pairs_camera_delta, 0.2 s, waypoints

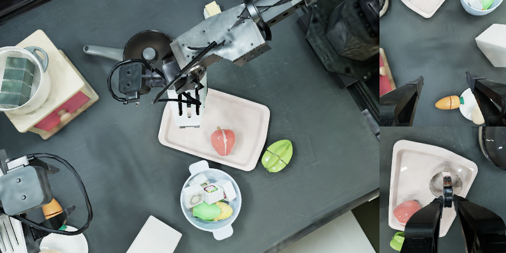R 1 -56 661, -1 18 98, -1 -98 18, 12. L -208 103 535, 49 -7 87, 40 90 -16, 59. Camera 723, 0 -17 -98

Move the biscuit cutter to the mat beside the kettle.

R: position x=+2 y=-12 z=-55 rotation rx=+0.5 ry=+1.4 rz=-0.4 grip=-12 | L: position x=+0 y=+0 z=+0 rotation rx=+0.1 ry=+0.2 rz=+0.0
